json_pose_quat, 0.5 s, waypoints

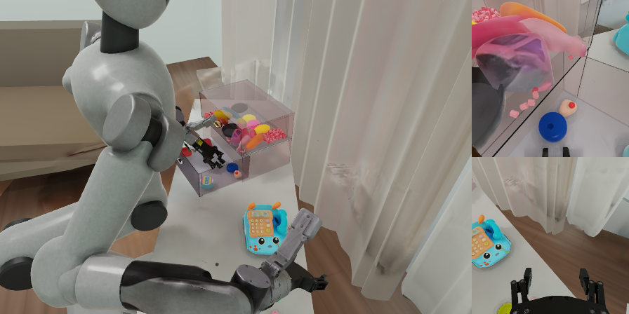R 255 -440 255, 76 30 -57, 37 -93 1, 69. L 332 231 27, 57 -52 -64, -71 -70 -6, 21. Camera -72 -763 902, 34 71 -62, 91 -42 1
{"right": {"position": [0.255, -0.440, 0.255], "rotation": [0.081, -0.870, -0.170, -0.455], "gripper": 0.069}, "left": {"position": [0.332, 0.231, 0.027], "rotation": [0.138, 0.831, -0.360, 0.401], "gripper": 0.021}}

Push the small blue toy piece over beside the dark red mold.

{"left": {"position": [0.330, 0.264, 0.029], "rotation": [0.103, 0.826, -0.404, 0.380], "gripper": 0.019}}
